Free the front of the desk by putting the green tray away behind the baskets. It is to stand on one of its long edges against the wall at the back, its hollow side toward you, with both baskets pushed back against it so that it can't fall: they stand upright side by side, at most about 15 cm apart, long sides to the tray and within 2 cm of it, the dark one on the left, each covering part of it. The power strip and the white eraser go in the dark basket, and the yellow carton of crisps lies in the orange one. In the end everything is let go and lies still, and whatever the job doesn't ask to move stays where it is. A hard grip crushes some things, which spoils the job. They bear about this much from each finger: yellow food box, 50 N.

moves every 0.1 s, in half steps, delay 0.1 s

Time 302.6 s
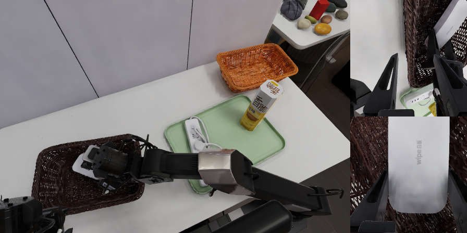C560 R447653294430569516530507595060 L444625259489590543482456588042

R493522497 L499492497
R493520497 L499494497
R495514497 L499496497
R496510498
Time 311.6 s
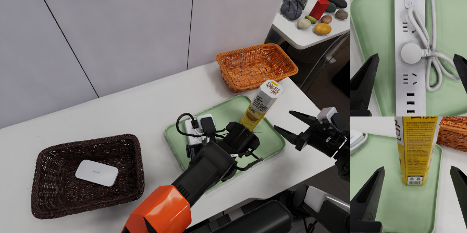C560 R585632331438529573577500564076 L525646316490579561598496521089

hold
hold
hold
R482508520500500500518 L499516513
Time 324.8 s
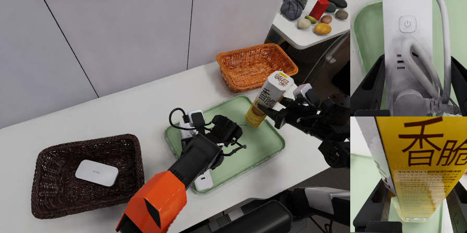C560 R572627346439529574577500564053 L519654325487579560597498523068

L501486503
L500494500
hold
hold
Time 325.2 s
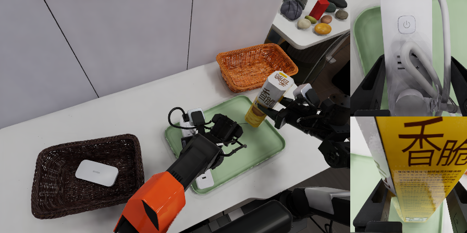C560 R572627346439529574577500564053 L519652325488578561597497523068

hold
hold
hold
hold
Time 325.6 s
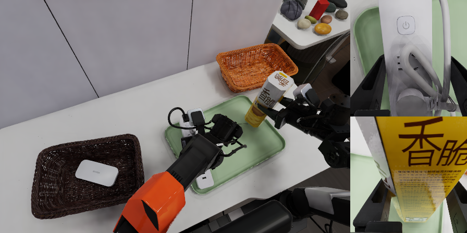C560 R572627346439529574577500564053 L519652325488578562597497523067

L500526496490498498490
L499550493483498494490
L498546495486498496490
L493546486485498500490
L495544478482500501490
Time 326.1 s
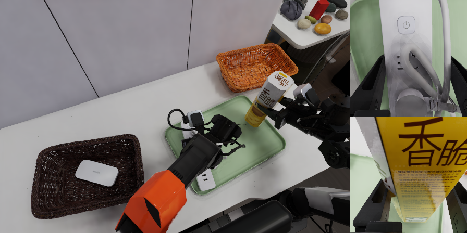C560 R572627346439529574577500564053 L520656324491582557597494524067

L495540478483502503490
L494532475485502504490
L495524473485500504490
L492518474488500503490
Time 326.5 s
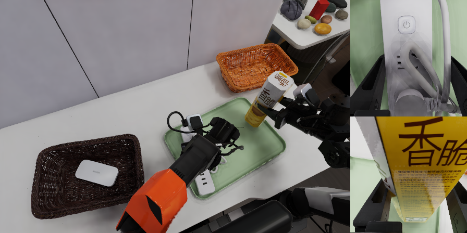C560 R572627346439529574577500564053 L519661320490586550597497524067

L496514485492502503490
L499510484493502501490
L498510479490502502490
L502510477490502502490
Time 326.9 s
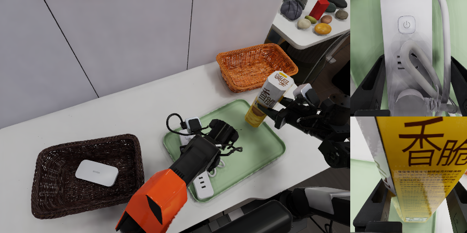C560 R572627346439529574577500564053 L519662318490587548597499523067

L501512474490502502490
L501512478490502502490
L500510485493502501490
L499512488495502502490
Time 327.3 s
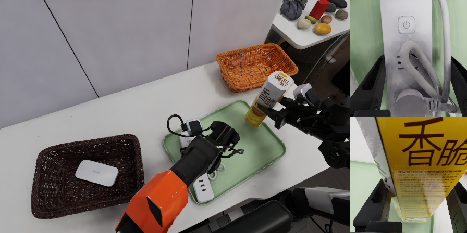C560 R572627346439529574577500564053 L519661316489588546597500523067

L500512491
L500510491
L500510491
L501510494
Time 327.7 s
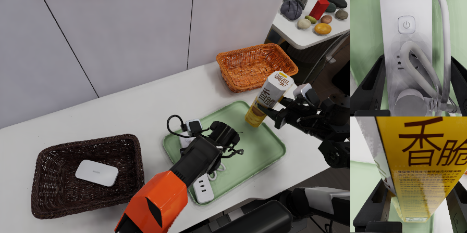C560 R572627346439529574577500564053 L519661315490588546597500523067

L501510494
L501508494
L501506494
L500504496
L499504497
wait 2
L499502497497500501514
L498502499498500499514
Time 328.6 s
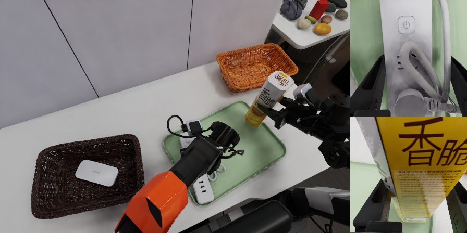C560 R572627346439529574577500564053 L519662315490589544598500522069

L499502502500498500511
L498496510
L498496508
L499496506
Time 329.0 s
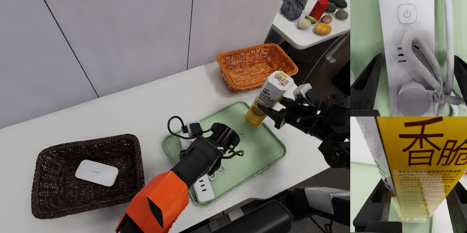C560 R572627346439529574577500564053 L519663314490590543598500522080

L498498504
L499496497498498499500
L501496489493498497500
L502496490494498495500
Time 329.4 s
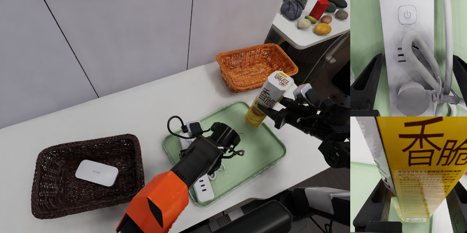C560 R572627346439529574577500564053 L519662313490590542597500523080

L505498489494496495500
L504498486492496494500
L504498491493498497500
L503500495
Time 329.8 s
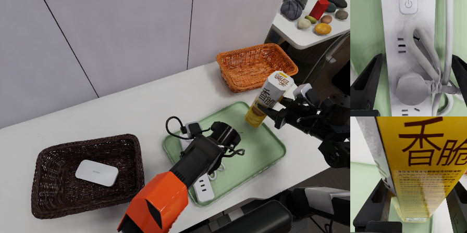C560 R572627346439529574577500564053 L520661311492592538597498525080

L503502499
hold
hold
hold
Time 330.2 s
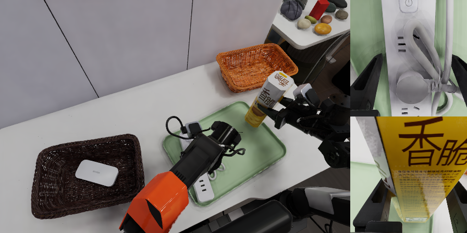C560 R572627346439529574577500564053 L520661311492592537597498525080

hold
hold
L498500499498500499467
L500500500500500500467
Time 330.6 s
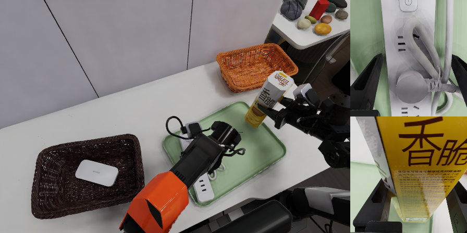C560 R572627346439529574577500564053 L520661311492593537597498525068

L500500500500500500479
L500500500500500500481
L500500500500500500481
L498500499500500500481
L496472494503500497490
L492442490507500494490
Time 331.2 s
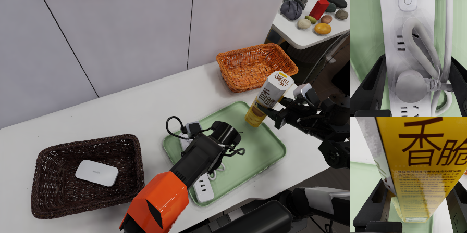C560 R572627346439529574577500564053 L520661311493593537597498525067

L487422481506500496490
L484408477507500494490
L492432490507500494490
L501460498507500494490
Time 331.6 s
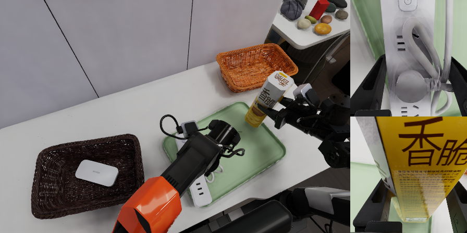C560 R572627346439529574577500564053 L516651306493593536597498525067

L504482502506500496490
L504486502
L504484502
L504482502
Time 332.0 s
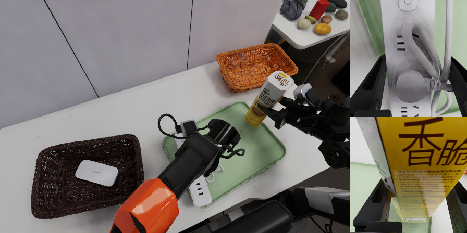C560 R572627346439529574577500564053 L516651306493593537597497525067

L504486502
L504492502
hold
hold
